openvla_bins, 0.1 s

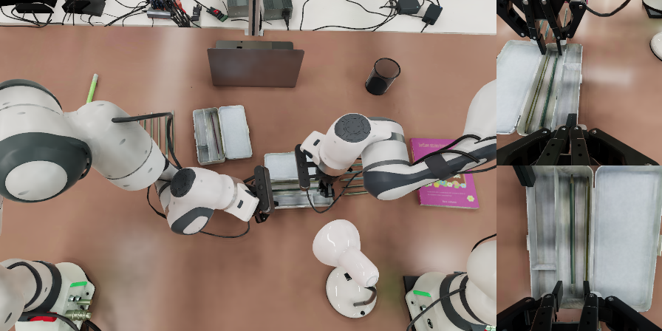R 220 56 982, 0 38 92, -9 -92 38, 32. L 77 116 959, 66 23 72, 10 92 -39, 0. Camera 965, 1 -39 -92

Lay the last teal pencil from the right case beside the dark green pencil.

128 128 128 128 128 128 92 128 128 128 128 128 128 1
